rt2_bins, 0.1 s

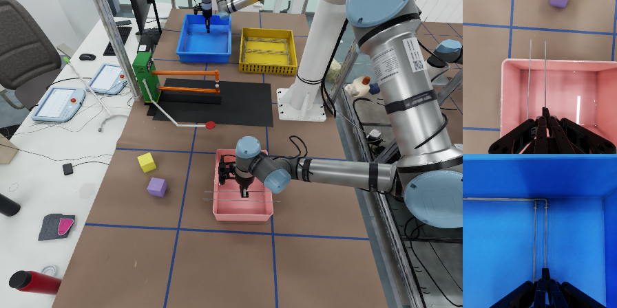R 623 -793 20, 0 0 -100, 2 -100 0, 4. L 338 657 112, 0 0 -100, 6 -100 0, 4. Camera 386 1100 1007, 1 -58 -82, -100 -4 2

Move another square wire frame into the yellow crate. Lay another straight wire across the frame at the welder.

0 128 129 135 128 128 128 255 128 128 133 128 128 128 254
